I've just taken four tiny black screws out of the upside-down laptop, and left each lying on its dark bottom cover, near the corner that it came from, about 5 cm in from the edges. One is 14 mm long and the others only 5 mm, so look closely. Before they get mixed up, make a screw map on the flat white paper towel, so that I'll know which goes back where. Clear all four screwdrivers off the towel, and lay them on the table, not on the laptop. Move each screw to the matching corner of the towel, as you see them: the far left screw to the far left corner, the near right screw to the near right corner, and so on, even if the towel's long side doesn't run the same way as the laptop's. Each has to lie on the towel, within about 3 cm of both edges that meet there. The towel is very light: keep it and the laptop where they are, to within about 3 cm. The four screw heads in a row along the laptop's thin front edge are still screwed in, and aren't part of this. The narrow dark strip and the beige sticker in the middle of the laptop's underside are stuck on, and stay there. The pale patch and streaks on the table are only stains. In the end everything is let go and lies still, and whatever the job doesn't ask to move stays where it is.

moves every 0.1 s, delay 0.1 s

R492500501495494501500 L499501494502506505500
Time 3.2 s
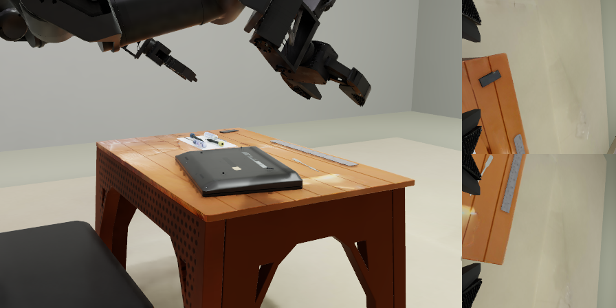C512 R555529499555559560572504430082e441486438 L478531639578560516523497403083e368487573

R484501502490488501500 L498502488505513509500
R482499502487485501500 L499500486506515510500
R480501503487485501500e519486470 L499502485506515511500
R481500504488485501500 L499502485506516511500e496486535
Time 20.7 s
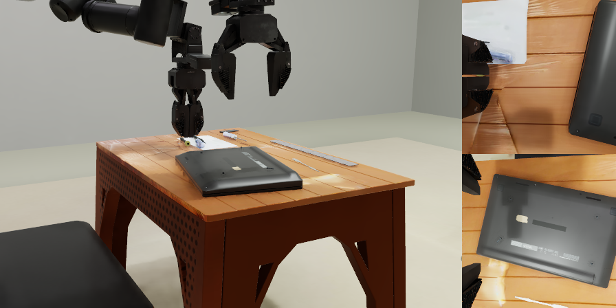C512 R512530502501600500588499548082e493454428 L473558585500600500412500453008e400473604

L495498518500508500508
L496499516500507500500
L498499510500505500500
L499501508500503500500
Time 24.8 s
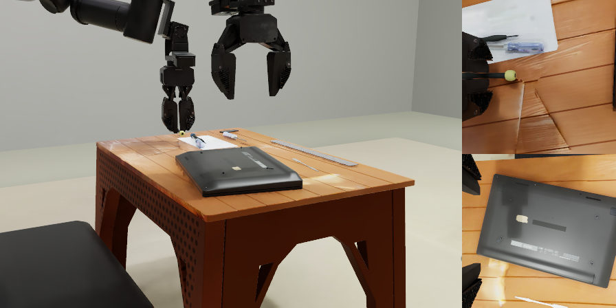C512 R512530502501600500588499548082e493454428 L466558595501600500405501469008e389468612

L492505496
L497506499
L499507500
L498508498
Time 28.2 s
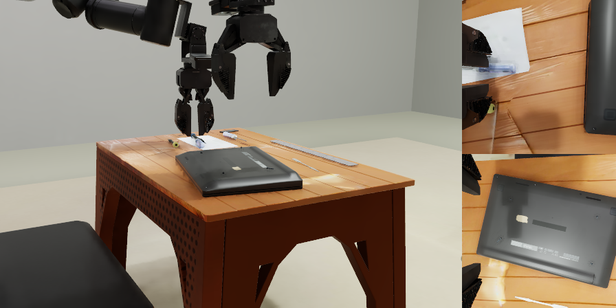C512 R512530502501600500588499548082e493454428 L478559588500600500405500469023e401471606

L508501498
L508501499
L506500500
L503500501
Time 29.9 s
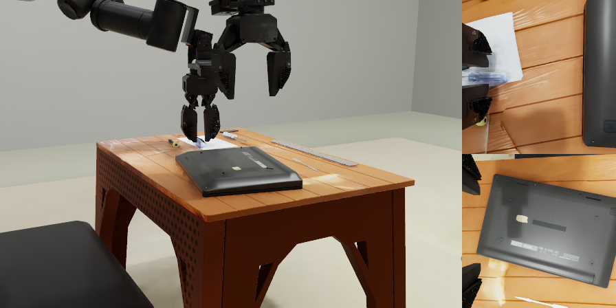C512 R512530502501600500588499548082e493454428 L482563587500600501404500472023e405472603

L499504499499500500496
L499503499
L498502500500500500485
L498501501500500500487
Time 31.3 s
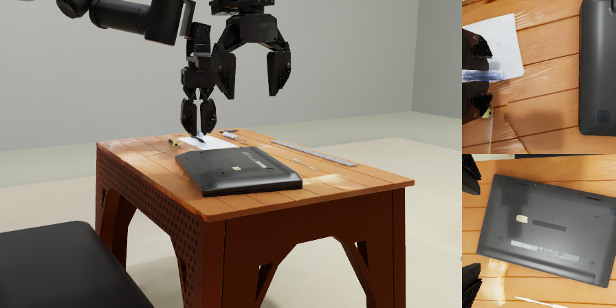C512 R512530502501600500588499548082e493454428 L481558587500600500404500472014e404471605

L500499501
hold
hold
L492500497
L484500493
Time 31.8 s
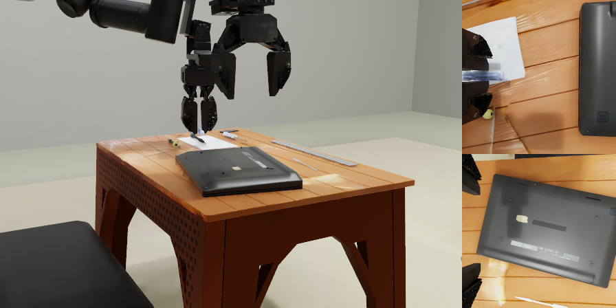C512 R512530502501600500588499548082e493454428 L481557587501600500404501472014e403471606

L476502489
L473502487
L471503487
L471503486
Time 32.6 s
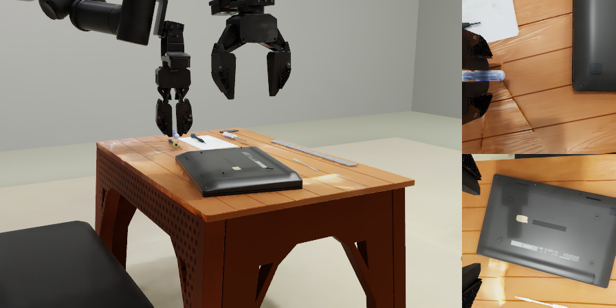C512 R512530502501600500588499548082e493454428 L465558579501600500404501472014e392472607

L490505495
L495506497
L497508499
L496509498
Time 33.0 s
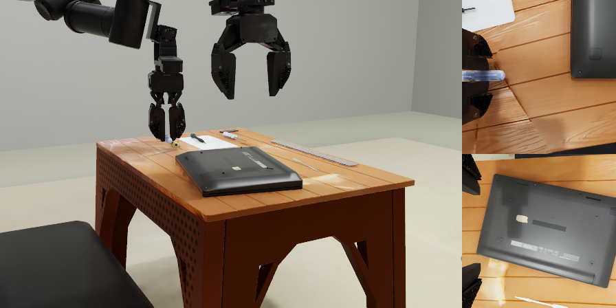C512 R512530502501600500588499548082e493454428 L461560578501600500404501472014e390473606

L497508497
L498508497
L497508497
L497507497
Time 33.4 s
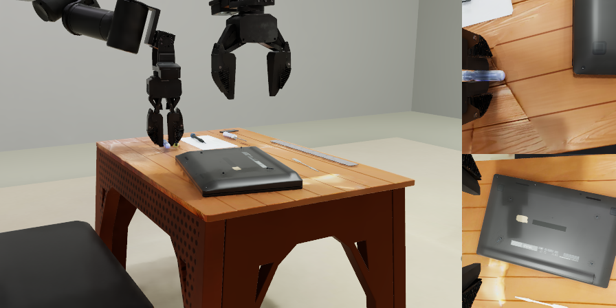C512 R512530502501600500588499548082e493454428 L460564577501600500404501472014e389474605

L499504498
L500502499
hold
hold
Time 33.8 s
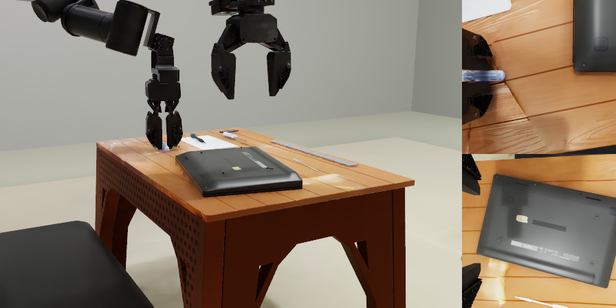C512 R512530502501600500588499548082e493454428 L460565577500600500404501472014e389474605

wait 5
L500500499500500500514
L500499499500500500510
L500499500500500500508
L500498500
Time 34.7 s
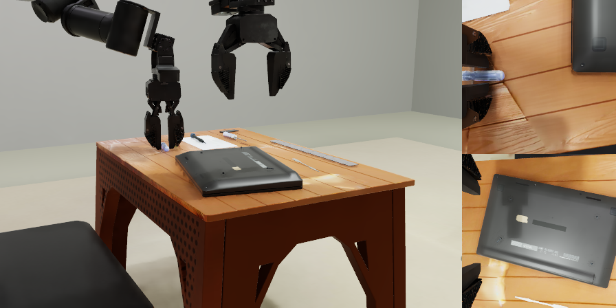C512 R512530502501600500588499548082e493454428 L460565577501600500404501472022e389474605

L501488503
L503479506
L512481517501497500500
L517486525501496500500
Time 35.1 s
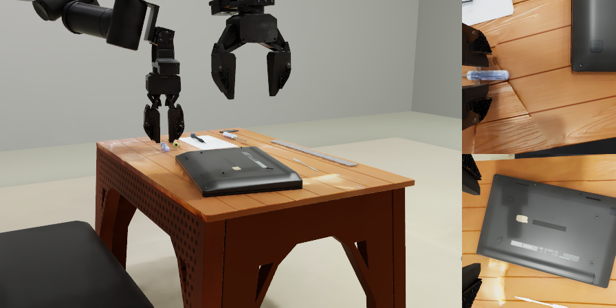C512 R512530502501600500588499548082e493454428 L460560578500600500404500472023e389473606

L520491530501495499500
L520496530500496499500
L519498530500496500500
L519498531501496500500
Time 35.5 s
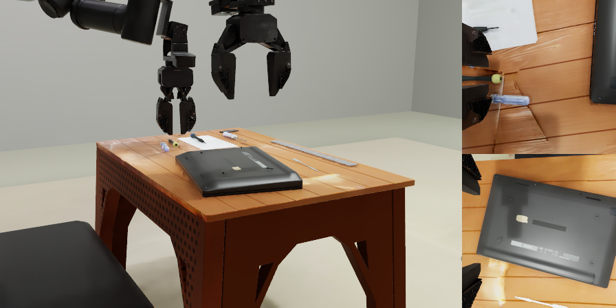C512 R512530502501600500588499548082e493454428 L467558589500600500406500466023e392471609

L513498518
L512498515500498499500
L512500515500498500500
L513498519501497499500
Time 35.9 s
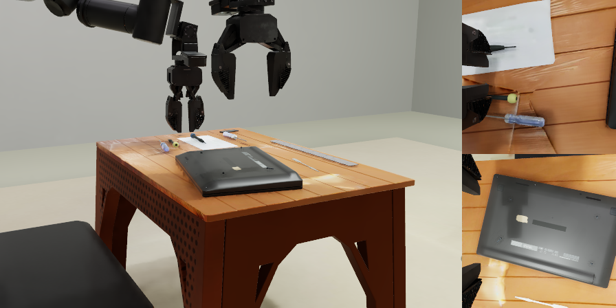C512 R512530502501600500588499548082e493454428 L472558597500600500407500463023e394470610

L509498510
L506501508
L506502508500499500500
L506501509
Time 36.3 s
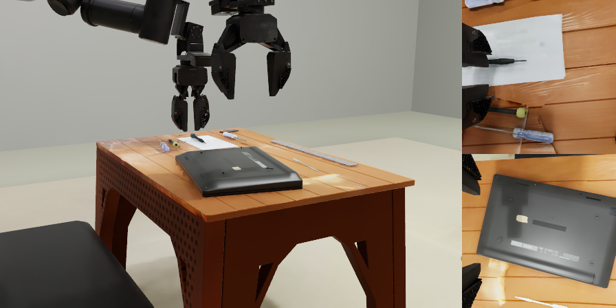C512 R512530502501600500588499548082e493454428 L474558601500600500408500461023e396469610

L507501507
L506501506
L506501506500499500500
L506501507
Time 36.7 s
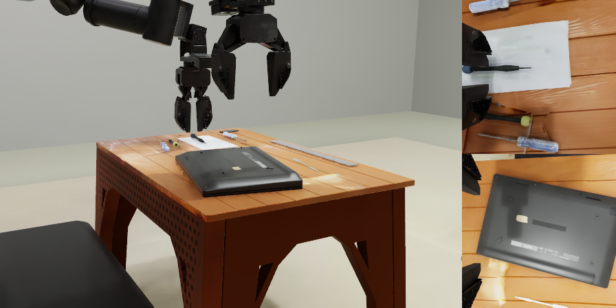C512 R512530502501600500588499548082e493454428 L476559604500600501408500460023e398469610

L505500505
L503499502
L502499500
hold
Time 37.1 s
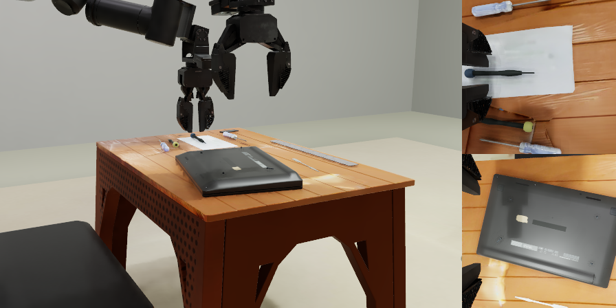C512 R512530502501600500588499548082e493454428 L477560606500600501409500459023e399469609

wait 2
L502503502499499499500
L503506504
L500509503
L499511500
L499510498
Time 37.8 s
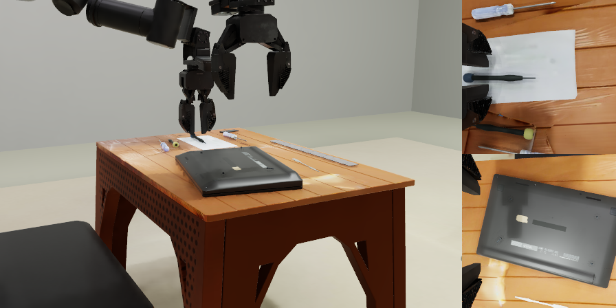C512 R512530502501600500588499548082e493454428 L478562607501600500409501459023e399469609

L498507499
L499504499500500500492
L498503499500500500492
L499502499500501500478
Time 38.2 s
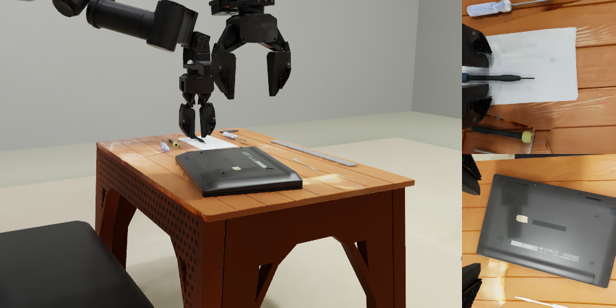C512 R512530502501600500588499548082e493454428 L478564607501600500409501458018e400470608

L499501499500500500481
L499501500500500501489
L498501500500500501492
L499501500500500500492
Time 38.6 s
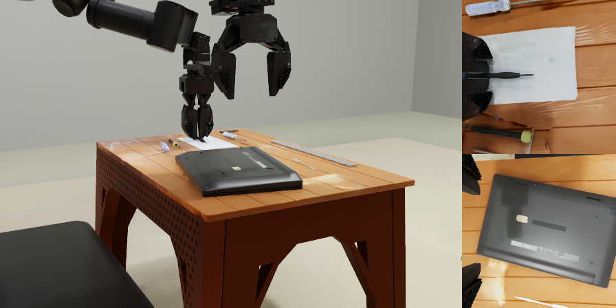C512 R512530502501600500588499548082e493454428 L478564607501600500409501459008e400470608

L499501500500500500492
L499495500
L499490500
L500481501
L501475502
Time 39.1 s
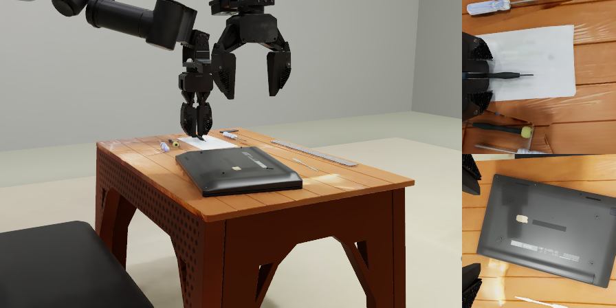C512 R512530502501600500588499548082e493454428 L477561606500600499409500459008e399469609

L503482503
L503493503
L501498502
L501498501
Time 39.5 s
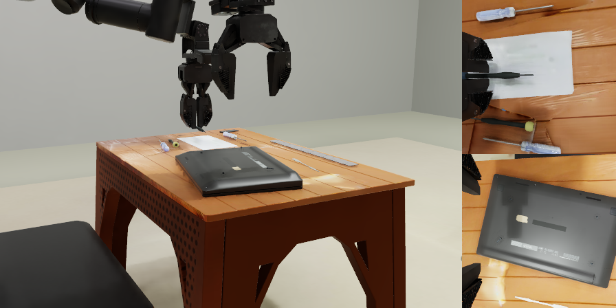C512 R512530502501600500588499548082e493454428 L478557606501600500409500459008e398468611

L501499501
L501499502
L501499501
L501499501
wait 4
L490500495
L480500490
L471503484
L469503482
L468503482
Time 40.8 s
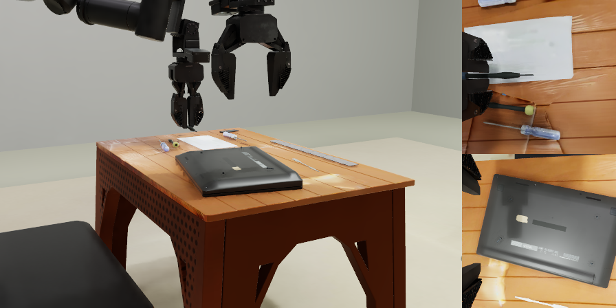C512 R512530502501600500588499548082e493454428 L470556603501600500409501458008e392468611

L467503482
L467503482
L467503481
L479502487
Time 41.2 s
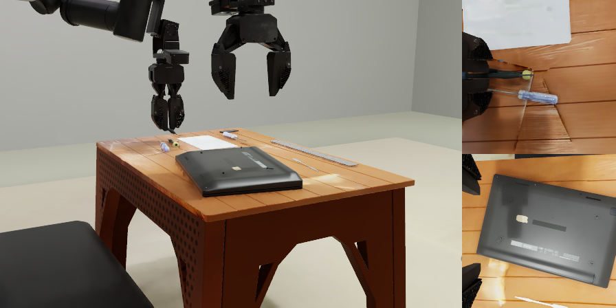C512 R512530502501600500588499548082e493454428 L458557596501600500409501458008e383468612

L482505489
L482505490
L480506489
L487504492
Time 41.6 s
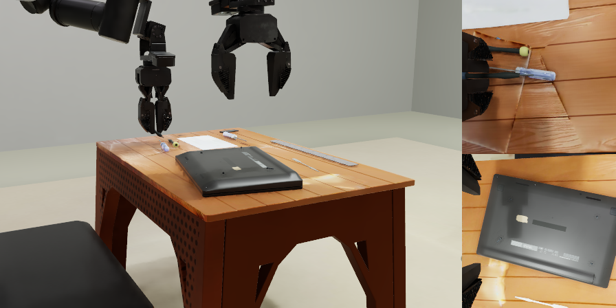C512 R512530502501600500588499548082e493454428 L451558592501600500409501458008e377469612

L492507495
L495510496
L494511496
L495509495
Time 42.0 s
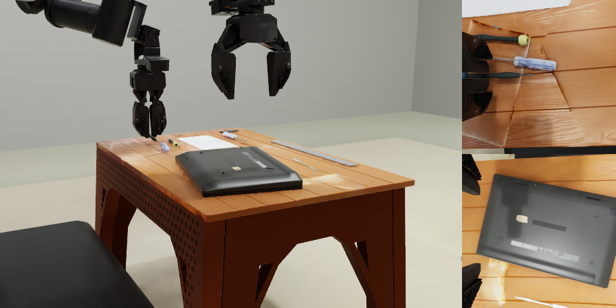C512 R512530502501600500588499548082e493454428 L448561591501600500409501458008e375469611

L496508495
L496508495
L496508495
L496507496
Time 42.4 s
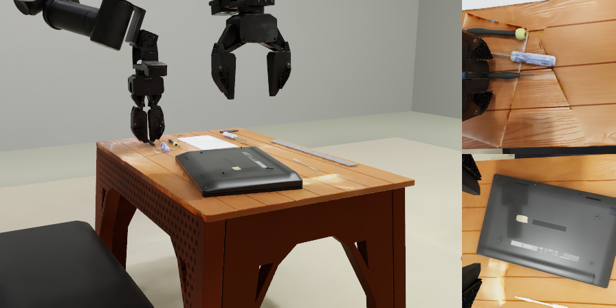C512 R512530502501600500588499548082e493454428 L447563590501600500409501458008e375470610

L498504496
L499502497
L499501497
L499501497
L499501497
L499501497
L500501497
L500501498
hold
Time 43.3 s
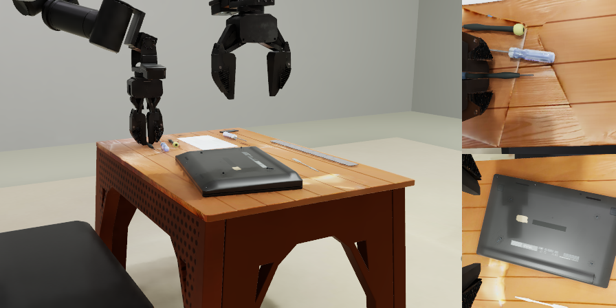C512 R512530502501600500588499548082e493454428 L447565589501600500409501459008e374470609

hold
hold
L499500499500500500514
L499500499500500500513
R503507499500494500460 L499499500500500500511
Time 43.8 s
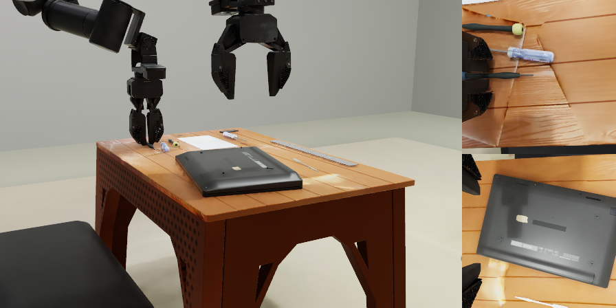C512 R512530502501600500588499548082e493454428 L446565589501600500409501459012e374470609

R506515498500487500460 L501497501500500500505
R507520495499484501460 L501488504
R508521495499484501460 L502478507
R509520495499484500468 L507476518500499498500
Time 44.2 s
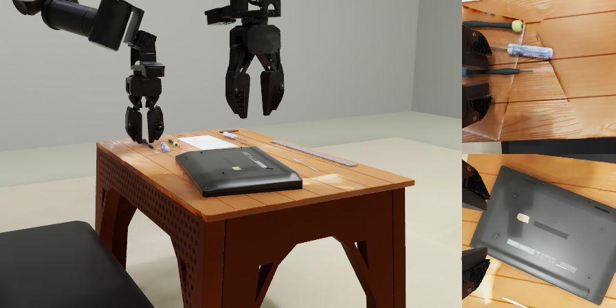C512 R514536502500600500576500565043e493453426 L446562589500600499409499459020e374469610

R508521494499484500478 L510478526499498498500
R507521494500484500489 L511482532498498498494
R508521494500484500500 L512485532498498498494
R508521495499484500500 L511488535499498498495
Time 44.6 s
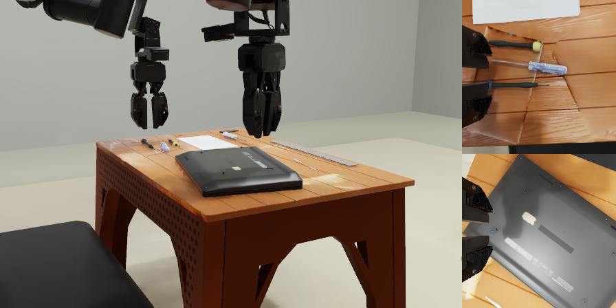C512 R517544501500600501558499581017e493452424 L448555598501600496410499457018e372464615

R508521495499484500500 L511489535499498498500
R506523497499486500500 L511488536499498498500
R505525497499489500500 L511488535499498498500
R502515499500495500500 L511488535499498498500
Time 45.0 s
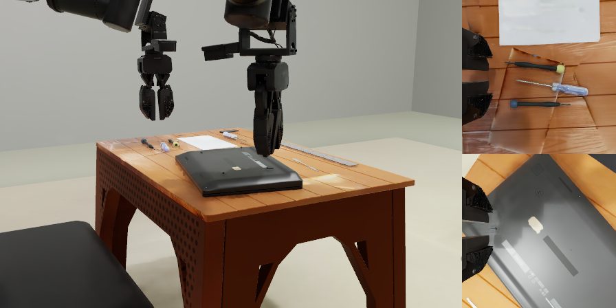C512 R520554500500600500537500593017e493452426 L452551612504600492411500455015e371459619

R501505498 L511488535498498498500
L510489533499498498500
L508490528500498499500
L506492521499498499500
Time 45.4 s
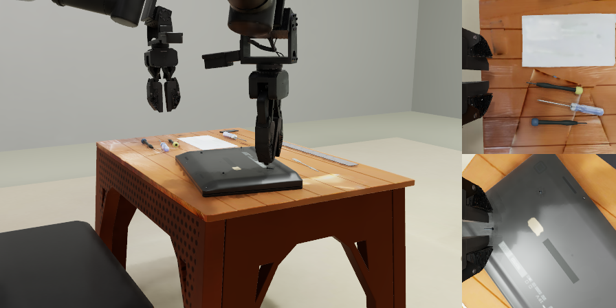C512 R520555500501600500537500593017e493453427 L455547623506599490412500453015e372456621

L505494514
L504495513
L504495511
L504495512500499499500
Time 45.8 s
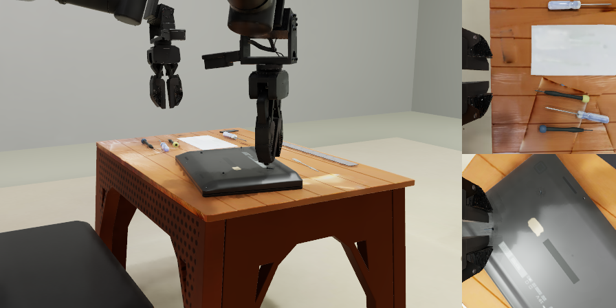C512 R520556500501600500537500593017e493453427 L456546627506599489412500452015e372455622

L504495510
L503496510
L503496510500500500500
L503496510
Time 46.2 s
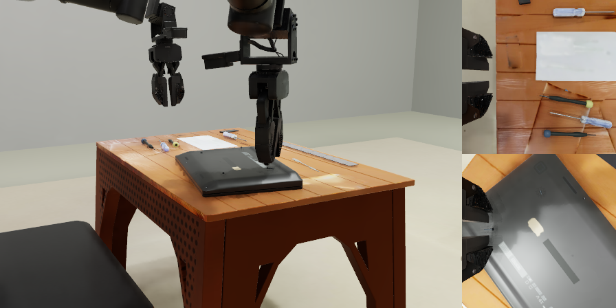C512 R520556500501600500537500593017e493453427 L457545631507599488412500452015e373454623

L504496508499499499500
L503497504
L502497503
L501498501
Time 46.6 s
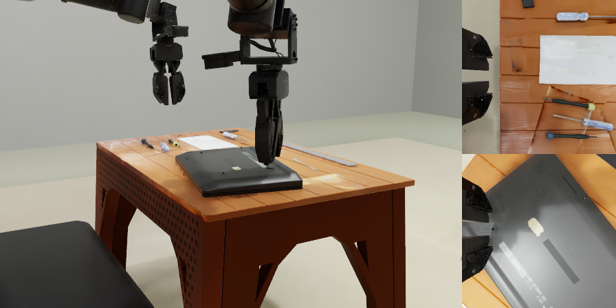C512 R520556500501600500537500593017e493453427 L457544633507599487413500451015e374454623

L501498501
L501498502
L501499502
L501499502
hold
R499502500
R498504500500499501500
R498506500
R499506500
R499505500
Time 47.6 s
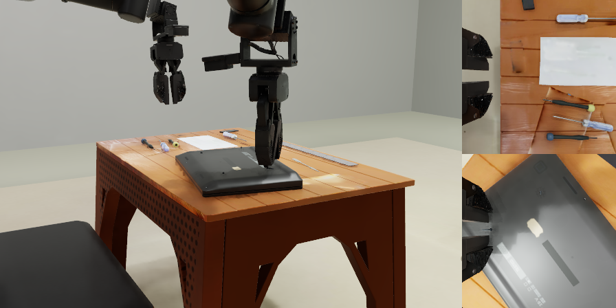C512 R520557500500600500536500593017e493453427 L458544633508599487413500451015e374454623

R499504500
R499503500
R499503500
R499504500
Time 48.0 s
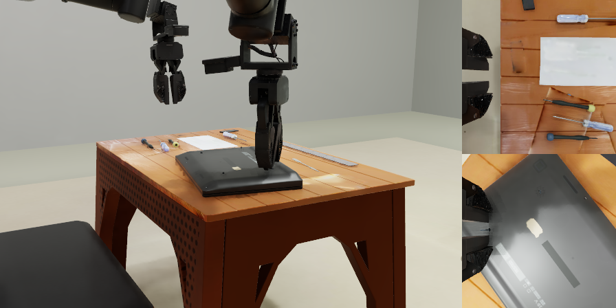C512 R520558499500600500536500593017e493454427 L458544633508599487413500451015e374454623

R499504500
R499503500
R500500500
hold
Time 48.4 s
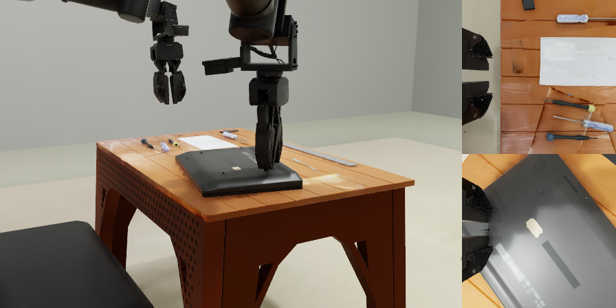C512 R520559499500600500536500593017e493454428 L458544633508599487413500451015e374454623

R500499500
R500498500
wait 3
R500499500500500500494
R500500500500500500494
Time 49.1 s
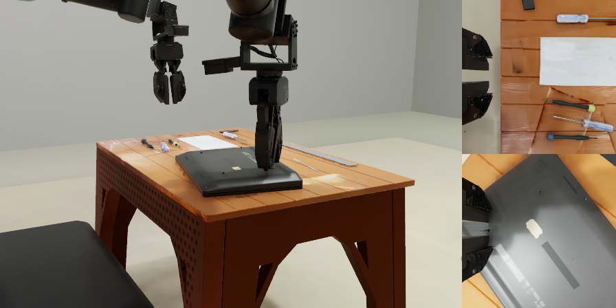C512 R520558499500600500536500593016e493454427 L458544633508599487413500451015e374454623

R500500500500500500491
R500500500500500500493
R500500500500500500494
R500500500500500500495
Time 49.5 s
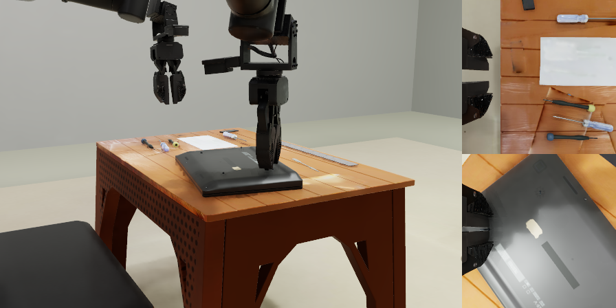C512 R520558499500600500536500593004e493454427 L458544633508599487413500451015e374454623

hold
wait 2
R500497500500500500504
R500493500
R500487501
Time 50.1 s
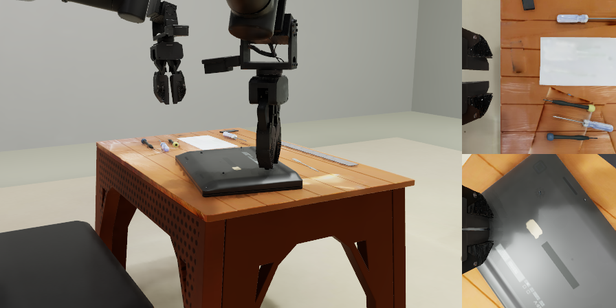C512 R520558499500600500536500593003e493454427 L458544633508599487413500451015e374454623

R500483501
R500488501
R500496501
hold
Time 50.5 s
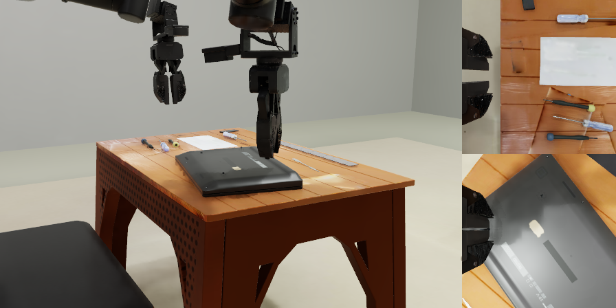C512 R520553499500600500536500593003e494452426 L458544633508599487413500451015e374454623

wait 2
R498498510502503501500
R496495520503507502500
R493496529504509503500
R492499533505509503500
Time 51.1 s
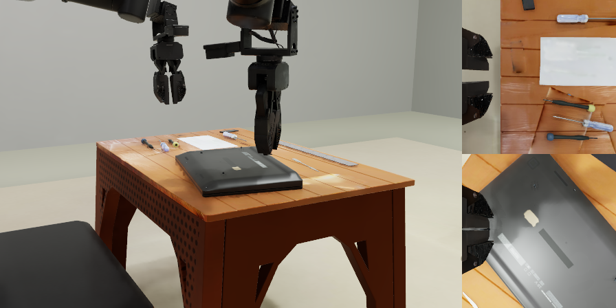C512 R519552504498600503542498591003e494454428 L458544633508599487413500451015e374454623

R492501534505510504500
R493501533504511504500
R494501533504510503500
R493502533504510503500
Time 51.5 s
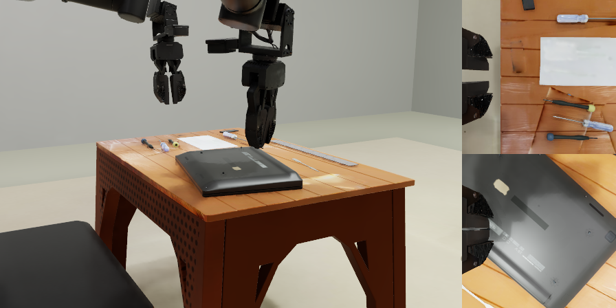C512 R516551519494599510555495583003e493460435 L458544633508599487413500451015e374454623

R493502533504511503500
R493501534505510504500
R493501534505510504500
R494502532504511503500
